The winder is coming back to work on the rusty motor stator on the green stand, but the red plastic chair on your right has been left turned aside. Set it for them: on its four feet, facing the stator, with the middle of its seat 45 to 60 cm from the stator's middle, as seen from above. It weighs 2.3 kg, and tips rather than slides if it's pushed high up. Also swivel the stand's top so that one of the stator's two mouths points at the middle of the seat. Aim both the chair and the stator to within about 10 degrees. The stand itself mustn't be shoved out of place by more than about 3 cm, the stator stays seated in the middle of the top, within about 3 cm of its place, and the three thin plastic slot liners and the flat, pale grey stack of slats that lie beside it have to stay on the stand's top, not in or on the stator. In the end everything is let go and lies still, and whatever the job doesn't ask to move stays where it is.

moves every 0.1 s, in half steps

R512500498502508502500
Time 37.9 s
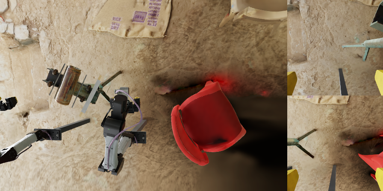C598 R442756239500589545600500500094 L264758239499590543600500502094

R524500496506516501500
R543500492511528504500
R561498487517540505500
R570492485523548504500
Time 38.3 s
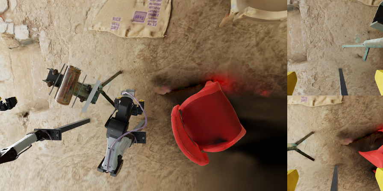C598 R448758237504589545599501488094 L264758239499590543600500502094

R568492485527548503500
R567492488527548503500
R569494487527550503500
R569494487529550503500
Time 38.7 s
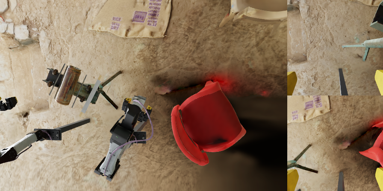C598 R458759233515585550593506463094 L264758239499590543600500502094

R568496483529550503500
R567498479529550503500
R567496479529550503500
R565498478529550501500
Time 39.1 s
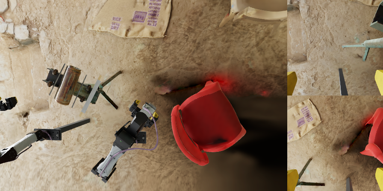C598 R468761227527581552579512440094 L264758239499590543600500502094

R563500476529548501500
R562502472531550500500
R564502470530550498500
R561504468530550498500
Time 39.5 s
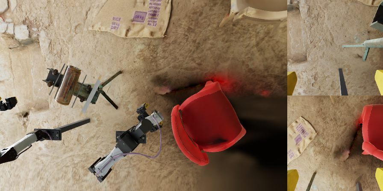C598 R478765220540576551558522422094 L264758239499590543600500502094

R561504468528550499500
R559506467528550499500
R559508465528550497500
R558510461528552497500
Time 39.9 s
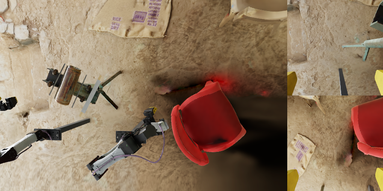C598 R484769214549573547539530413094 L264758239499590543600500502094

R557510459528552495500
R556510459528552495500
R555514457528552495500
R553516458526554495500
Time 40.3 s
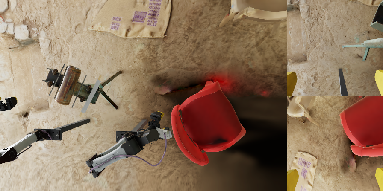C598 R492776206559571539511540409094 L264758239499590543600500502094

R551518456525554493500
R549520456525554493500
R548520452525556493500
R546522453525556491500
